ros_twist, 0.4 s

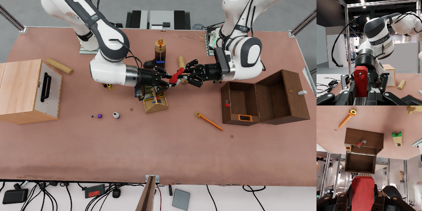R 511 96 348, -8 93 -35, -99 -11 -5, 39. L 506 124 402, 10 -99 4, -99 -10 -4, 22. Camera 836 32 936, -32 -1 -95, -2 100 0

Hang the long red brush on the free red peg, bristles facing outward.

right_twist: {linear: {x: 0.000, y: 0.000, z: 0.000}, angular: {x: 0.00, y: 0.00, z: 0.00}}
right_gripper: {position: 0.059}
left_twist: {linear: {x: 0.003, y: 0.003, z: 0.000}, angular: {x: 0.00, y: 0.00, z: 0.00}}
left_gripper: {position: 0.000}
